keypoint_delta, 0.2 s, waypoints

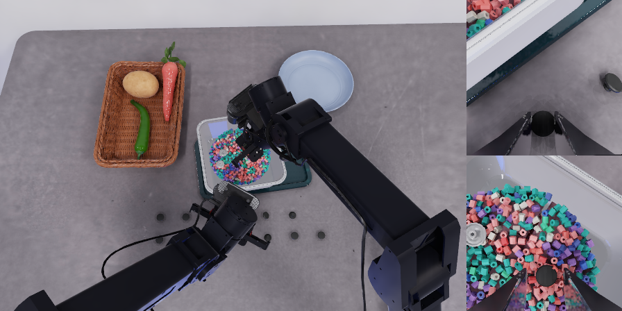R 37 687 336, -30 90 30, 72 1 70, 24. L 9 746 183, 27 82 51, 88 0 -48, 15. Camera 774, 0 92 40, 100 0 0

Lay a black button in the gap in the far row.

R498516504508503495500503491 L500513502486500506513500491
